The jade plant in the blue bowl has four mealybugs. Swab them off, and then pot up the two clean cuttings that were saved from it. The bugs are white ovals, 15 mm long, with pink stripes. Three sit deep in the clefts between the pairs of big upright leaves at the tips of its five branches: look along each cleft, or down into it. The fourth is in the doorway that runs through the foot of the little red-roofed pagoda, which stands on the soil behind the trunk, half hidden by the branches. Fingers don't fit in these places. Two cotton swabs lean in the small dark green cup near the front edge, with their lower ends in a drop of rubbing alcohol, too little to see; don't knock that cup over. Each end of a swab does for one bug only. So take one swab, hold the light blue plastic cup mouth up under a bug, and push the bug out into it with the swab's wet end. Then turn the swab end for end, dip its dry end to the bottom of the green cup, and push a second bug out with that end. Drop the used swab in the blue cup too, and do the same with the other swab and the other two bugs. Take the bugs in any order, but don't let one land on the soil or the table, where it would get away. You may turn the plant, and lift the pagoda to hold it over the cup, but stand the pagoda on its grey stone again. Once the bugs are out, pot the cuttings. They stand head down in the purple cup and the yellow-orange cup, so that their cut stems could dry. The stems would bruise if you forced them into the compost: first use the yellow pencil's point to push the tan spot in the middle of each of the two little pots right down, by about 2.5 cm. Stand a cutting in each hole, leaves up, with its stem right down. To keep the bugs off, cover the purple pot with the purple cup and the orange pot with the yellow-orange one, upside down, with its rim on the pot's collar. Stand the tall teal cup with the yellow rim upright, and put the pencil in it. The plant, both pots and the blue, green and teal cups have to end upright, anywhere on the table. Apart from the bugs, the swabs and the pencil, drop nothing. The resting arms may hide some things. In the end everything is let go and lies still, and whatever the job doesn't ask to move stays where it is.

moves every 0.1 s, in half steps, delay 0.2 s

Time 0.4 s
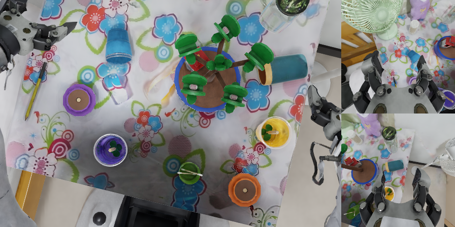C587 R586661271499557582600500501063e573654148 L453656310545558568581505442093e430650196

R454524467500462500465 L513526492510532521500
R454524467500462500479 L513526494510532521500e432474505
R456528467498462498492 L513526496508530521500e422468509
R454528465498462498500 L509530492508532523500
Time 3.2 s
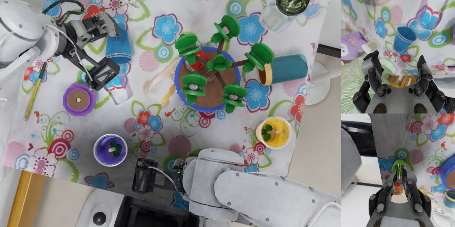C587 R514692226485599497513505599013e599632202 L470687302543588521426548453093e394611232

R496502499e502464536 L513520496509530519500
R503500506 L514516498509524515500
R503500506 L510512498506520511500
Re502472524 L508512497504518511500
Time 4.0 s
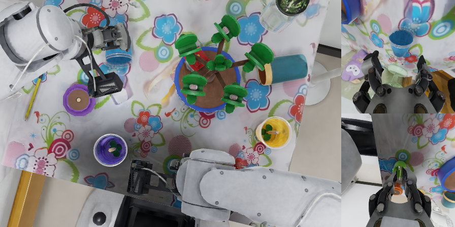C587 R514692226486599496513505599013e599622211 L473693301532593519408535483093e399609239

Re498472523 L502502502503506504500
R505498505
hold
hold
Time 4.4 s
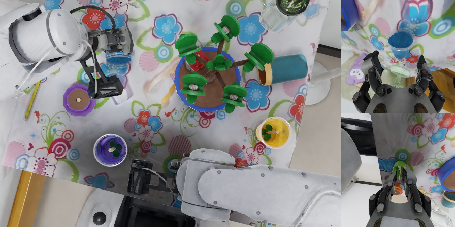C587 R514692226486599496513505599013e599619213 L474694301530593518406533488093e400607241

hold
R500502500 L500506500
R500506498 L500512498
R498512498e494480515 L504524497
R497516496e493476519 L505534495498498500500
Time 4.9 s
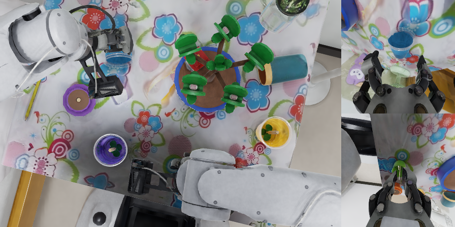C587 R514692226486599496512505599013e598618214 L473695301530593519406533488093e400608241

R500516502 L508538497
R500514502 L508534499
R498512500 L508530501
R498510500e495486509 L504520501
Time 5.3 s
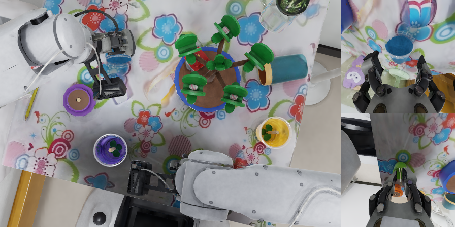C587 R513695225486599496512505599013e598615216 L475701301530593518407533487093e402610241

R498508500e496482513 L504516499
R503506504 L504514501
R500508502 L504516501
R500508500 L504516501
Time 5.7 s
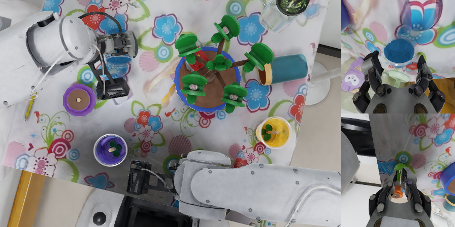C587 R513697225486599496512506599013e597614217 L476704301530594518407533487093e404612242

R500506500 L502510500
R500504500e497488509 L502510500e505494507
R498506502e495486509 L502510502e505496507
R501504504500500500495 L500506502500498502494
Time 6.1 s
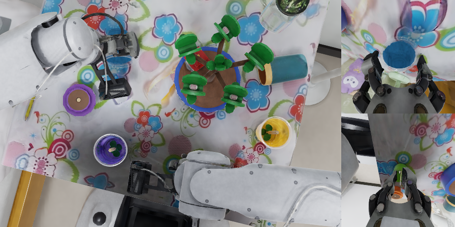C587 R512698225485599496513506599013e596614217 L476707301531593518407533486093e406613242

R501502504500502500495 L502502502502498500494
R500500502500500500494 L502500500500500500488
R502500502500500500495 L504500497500502500488
L502500500500500500488
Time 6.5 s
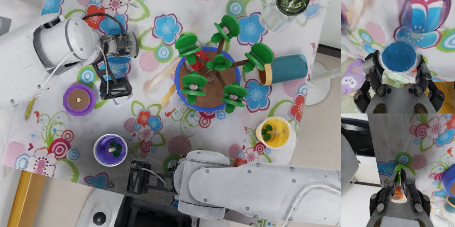C587 R512698225485599496513506599003e596613218 L476708302530594519407533486085e406613243

L502500500500500500488
L502500498500500500488
L502500498500500500488
R500500500500500500504 L502500498500500500494
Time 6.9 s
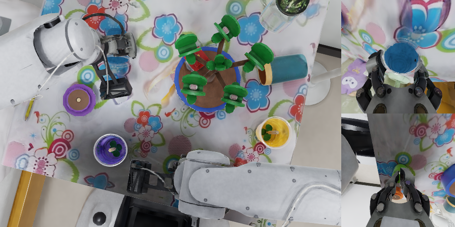C587 R513698225486599496513506599002e596613218 L476707302530594519406533486074e406613243

L502500498500500500494
L502500498500500500494
L502500498500500500504
hold
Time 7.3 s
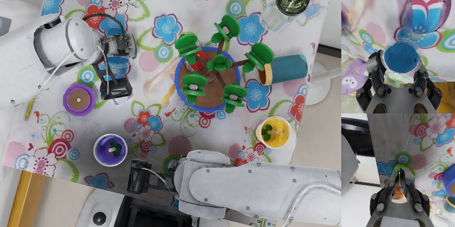C587 R513698225486599496513506599002e596613218 L476707302530594519406533486074e406613243

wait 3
R496494503 L500492500
R492488503 L500484500
R485472505 L503468504498500498500
R481458505 L505456505495498497500
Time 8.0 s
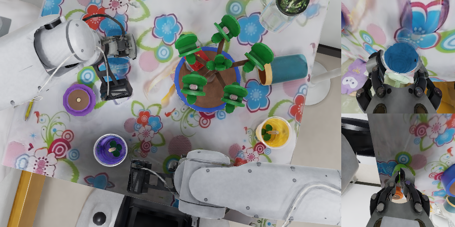C587 R512697225486599496513506599002e596612219 L476706301529594519406532486074e406612243

R481442507 L514456510492492491500
R485434509 L520462511487488486500
R493430521505502505500e509450515 L524474512483484483500
R499430531505504507500e518444509 L525482516483482483500
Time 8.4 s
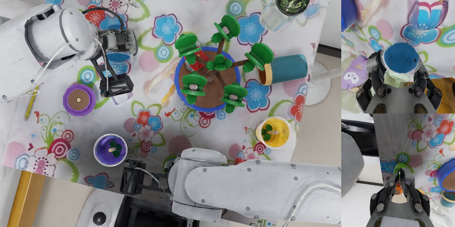C587 R510687226486599495513506599002e595608221 L479699302534593514409537479074e405610243

R507448531505504503500 L520490513487488486500
R510452535505504505500 L518492509488488488500
R513446538505504507500 L520492509485486486500
R514438546506504509500e529454491 L522490510483486485500e516498511
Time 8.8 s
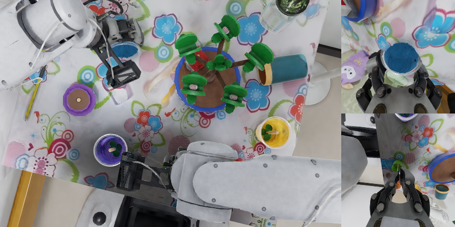C587 R510676231482598498515505599002e598600222 L483696304543590509416543466074e408611245

R514440546506504509500e527452491 L520492511484486487500e516498511
R517440552508506509500 L518490513486488488500
R517438550506506509500 L522490510485486486500
R510460533503504506500 L512494508492490491500
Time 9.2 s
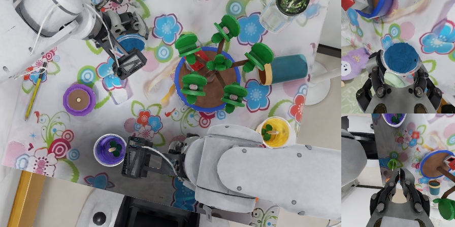C587 R512665240476597502517503598002e603593220 L488694305551586503425546453074e410612246

R512462534505506505500 L511494506490492490500
R515454538506506509500e520470486 L517494507485488486500
R519440552508508511500e524466484 L522490512485486484500
R514462536505504505500 L513494506490492491500
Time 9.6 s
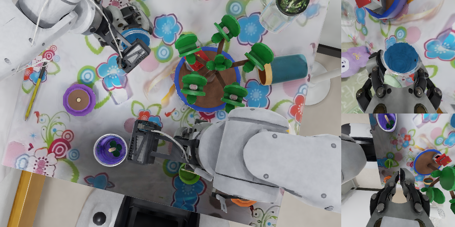C587 R514657245471596504520502598002e606590218 L490693306557582500432548445074e412613247

R514464536505506507500 L511496506490492491500e510494509
R518456544506508511500 L518492509488488488500e514496510
R524444557509510515500 L518492513486486488500
R516466536506506509500 L512494508490492491500
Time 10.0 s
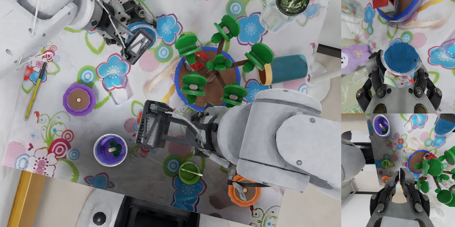C587 R517648252466594509523500597002e610586215 L494691308564577498440548436074e415614248

R518468535506506509500 L514492508490492491500
R522458543506508513500 L518492509488488488500
R528448558509512517500 L524490510485486484500
R519468537506508511500 L513496506490492491500
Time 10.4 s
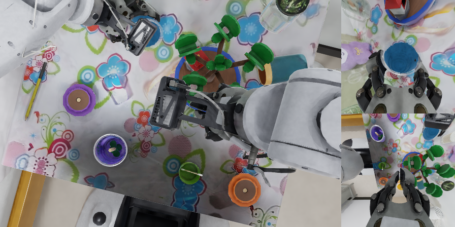C587 R521639262458589515528497596002e614584211 L498689310570571497450546427074e418615248

R520468535504506510500 L513496506490492491500
R522458543506508513500 L517492507487488486500
R528448558509512517500 L520490509485486484500e515500506
R520468535506506511500 L511496506490492491500e510494509
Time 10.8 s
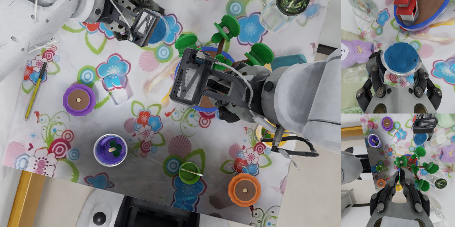C587 R524632270451585521533496594002e616584208 L501688311576565497460544420074e421616249

R520468535506506509500 L512496508491492493500
R522458543506508513500 L518490511488488488500
R528448556509512517500 L522490510485486486500
R520468535506508511500 L511496506490492491500
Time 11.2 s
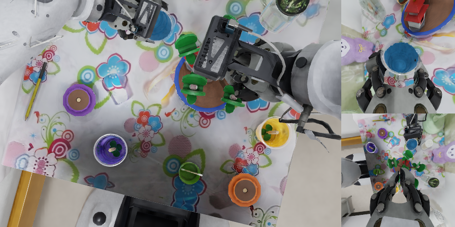C587 R527625276446580526537495593002e618584206 L504686312580559497468540414074e423617250

R520468533506506509500e504512497 L513496506490492491500
R522458543506508513500e502512500 L518492509488488488500
R525450555507510517500 L522490510485486484500
R518470533504506511500 L511496506490490491500
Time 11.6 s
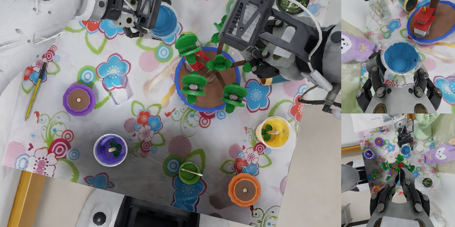C587 R532616286440573534543494590002e619584205 L508684314586551499479534408074e426618249

R520478535506508511500 L515494508486488488500e513498504
R524476547509510517500 L526488512481482481500e521502505
R529510540507510515500 L529490515478480479500
R522550521504508511500 L531488515478480479500
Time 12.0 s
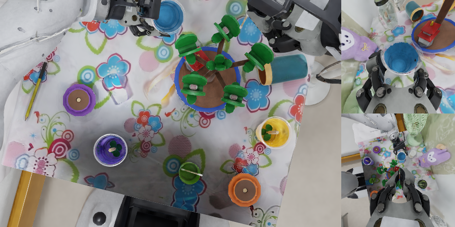C587 R536609294435564540549495587002e620586204 L512682316591542503492524403074e429620249

R513576502501504506500 L528490509481484483500
R509582490501502504500 L527490506484488487500
R504578487e507548481 L525492504486490488500
R504576487498502502500e505548481 L540490487486496492500
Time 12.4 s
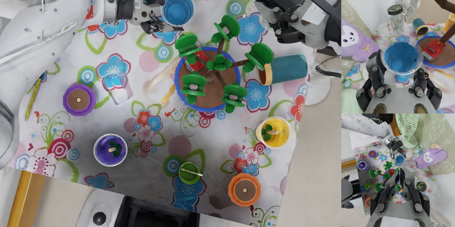C587 R539620297433559545552495585002e621592201 L518680318595531508505511401074e434623249

R500564490 L550490471487504496500
R503544491498502502500 L540486475493506495500
R503522495 L531490479496506499500e504490510
R502510498 L527494477496508503500e502486512
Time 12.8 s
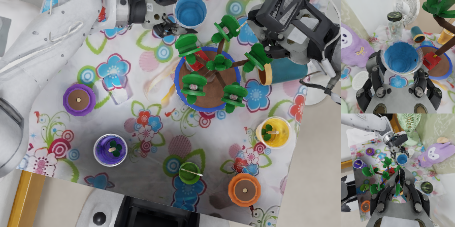C587 R539633295432558545553496585002e622599199 L526678314596528506505502400074e436624248

R500506498 L528496475501512504500
R500506498 L523494482500508502500
R502506500 L520496484500506502500
R502506500 L514496487500506502500
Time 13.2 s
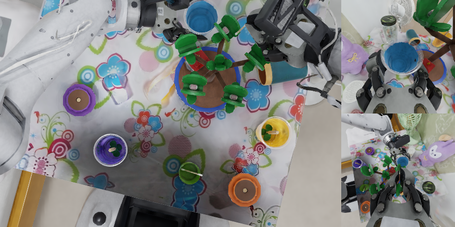C587 R539634295432558546553496585002e622599198 L530677310596529500500501400074e437623249

R502504500 L512496490
L513496492500504502500
L513496492e504484511
L513496492498504500500e504482513
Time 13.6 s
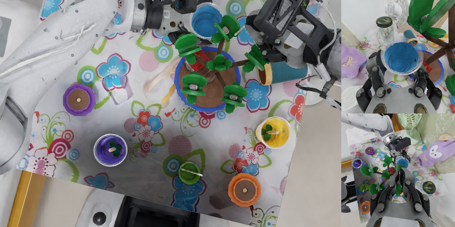C587 R539634294432558545553496585002e622600198 L533677307595530497497500400074e438622250

L509500490500506502500
L504498499
hold
hold
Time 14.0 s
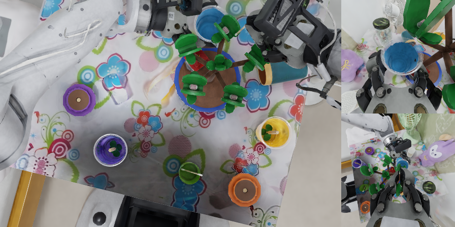C587 R539634294432558546553496584002e622600198 L535676306595530495495499400074e438620251

hold
R500504500
R498506500
R496512501
R496518503
R494522503
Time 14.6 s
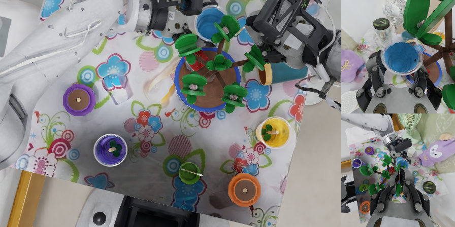C587 R539635294432558546553496584002e622600198 L535676306595530495495500400074e438620251

R492522503500500502500
R489518508
R490514510
R486506515
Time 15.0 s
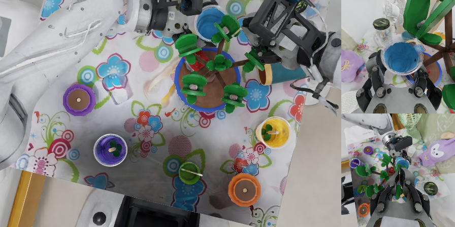C587 R539640295432557546554496584002e621602199 L535676306595530495495500400074e438620251

R485502517
R483500517
R486500515
R488500512
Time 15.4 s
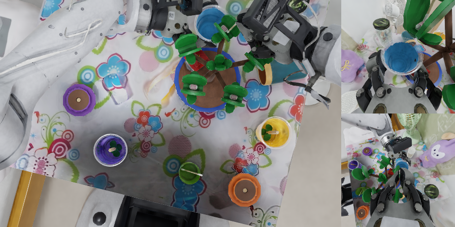C587 R536640298432557546554496584002e619602201 L535676306595530495495500400074e438620251

R490500512
R490500512
R491500510
R493500505
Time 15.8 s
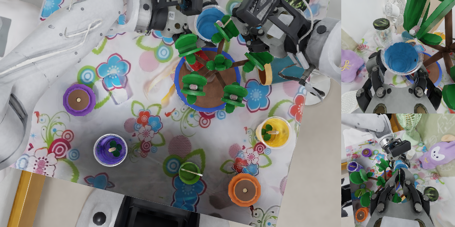C587 R535640300432557546554496584002e617603204 L535676306595530495495500400074e438620251

R493500505
R496500503
hold
hold
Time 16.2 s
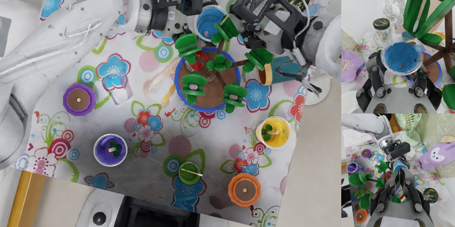C587 R533640302432557546554496584002e616603205 L535676306595530495495500400074e438620251

hold
L489500504500498500500
L477502510500496502500
L454506518498490502500
L439508521498486502500
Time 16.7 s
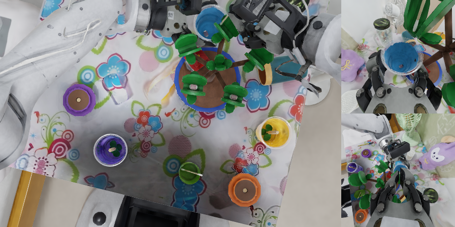C587 R533640302432557546554496584002e616603205 L533676307595531496496500400074e436620250

L428516504496486503500
L429520486496486503500
L452516482498490500500e440494484
L463518464498492500500e442492479
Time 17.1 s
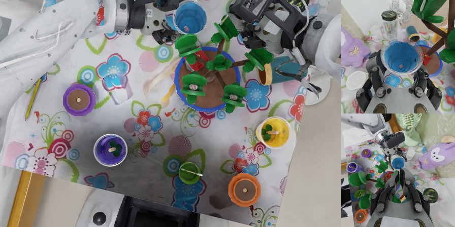C587 R533640302432557546554496584002e616603205 L520678309594533506506499400074e425620248

L467522447498494502500
L461528440496494503500
L463528439496492503500
L463526437498492500500
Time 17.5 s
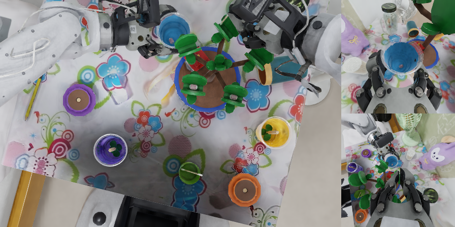C587 R533640302432557546554496584002e616603205 L512682302594533511513499401074e413619242

L464528433496492501500
L464528433496492503500
L466528433496490503500
L467528435496490503500
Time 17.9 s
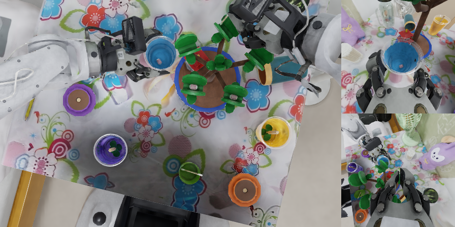C587 R533640302432557546554496584002e616603205 L505687291592534518519499402074e403619235

L471532434496490501500
L476528443496490501500e473504458
L479526449496490503500e478506463
L487514470498492500500
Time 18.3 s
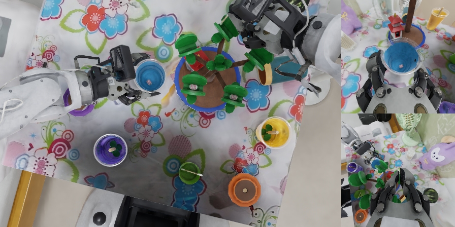C587 R533640302432557546554496584002e616603205 L500692281590535524526498404074e396618229

L492516477498496500500
L493518483498496500500
L495518481498496500500
L497516482
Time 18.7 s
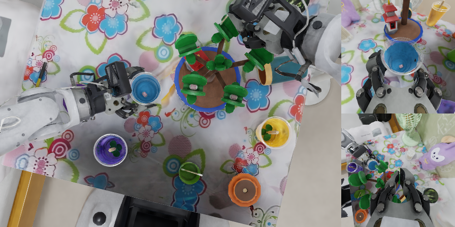C587 R533640302432557546554496584002e616603205 L497696275589537529532497405074e394619224

L500514488500498500500
L501516496
L499518496
L500512498
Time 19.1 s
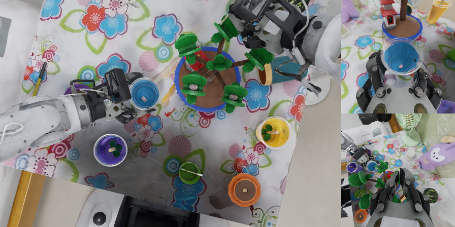C587 R533640302432557546554496584002e616603205 L497699273588536530533497406074e394620223

L499510496
L500508498
L499508496498500500522
L499504496498500500522
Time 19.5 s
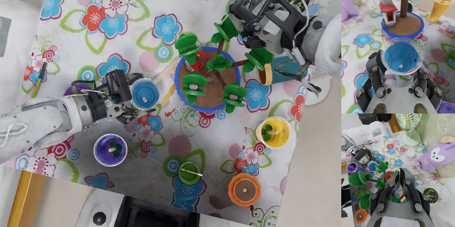C587 R533640302432557546554496584002e616603205 L497701273588536531534498406074e395621223

L499504496498500500516
L500502498
L500502498
L497502496
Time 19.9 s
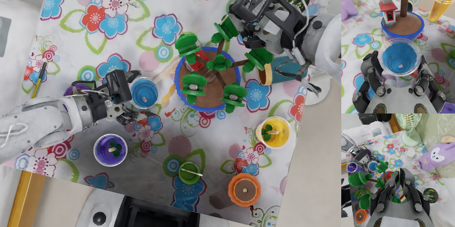C587 R533640302432557546554496584002e616603205 L497701273588536531534497406095e395621223

L498502498
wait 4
R500492500 L495494497
R500484500 L491486495
R502462498 L485464492
R503442495498498502500 L479450493
R512428488495500507500 L474436490
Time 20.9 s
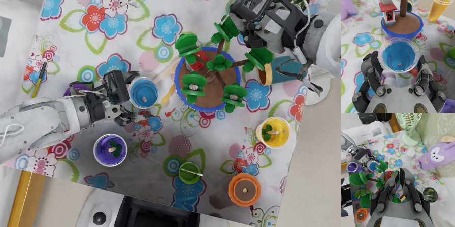C587 R533639301432558545553496584002e617602205 L495699272588537530534497406095e393619222

R517424481493502509500 L472428489
R517444471490504514500 L481424483502500498494
R514464463487504518500 L490426479501498496494
R511486470488504514500e514512475 L498446478499500494488
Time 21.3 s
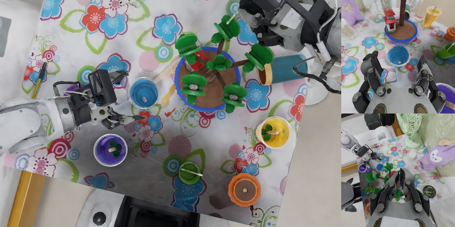C587 R535625297428555542554505584002e619598203 L490685270588536531534497406094e386609220

R507500470488504514500e512520474 L506448477499500494488
R500510464485504519500 L512438474499498492488
R502516461483506519500 L517432469500498490488
R502516461485506519500 L517436467500496490488
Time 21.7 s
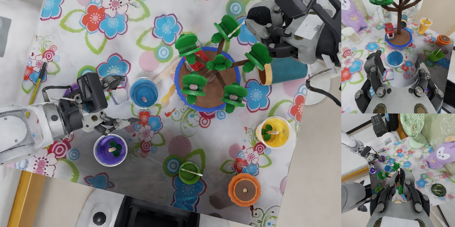C587 R536624290423551539554520582002e622600197 L490673266589533532535495407078e381601218

R500514462485506519500 L520434462500496488488
R500516462483506519500 L522434460498496486488
R499516460483506521500 L526444453497494484488
R501518457483506521500 L529452446497494484488
